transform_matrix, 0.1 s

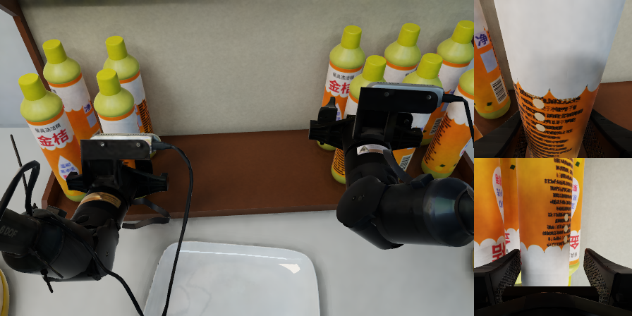R 477 -145 175, 97 -16 -16, 16 99 -1, 71. L 459 204 97, 96 -2 -28, -3 -100 -1, 42. Camera 22 32 550, 69 0 -72, -1 -100 -1
right matrix: -0.160 0.161 0.974 0.477 0.014 0.987 -0.161 -0.145 -0.987 -0.012 -0.161 0.175; gripper: 0.071
left matrix: 0.282 -0.028 0.959 0.459 -0.016 -1.000 -0.025 0.204 0.959 -0.009 -0.282 0.097; gripper: 0.042

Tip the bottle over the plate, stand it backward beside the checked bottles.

right matrix: -0.159 0.165 0.973 0.444 0.021 0.986 -0.163 -0.141 -0.987 -0.006 -0.160 0.182; gripper: 0.072
left matrix: 0.278 -0.023 0.960 0.453 -0.009 -1.000 -0.021 0.204 0.961 -0.003 -0.278 0.125; gripper: 0.000
